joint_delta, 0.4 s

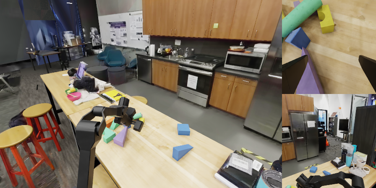R joints 19 118 87 -22 10 15, 505 141 84, 60 2 -80, 1 -100 -2, 86. Camera -104 -313 665, 77 48 -43, 52 -86 -3

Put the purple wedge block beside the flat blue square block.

R594378304512523556500
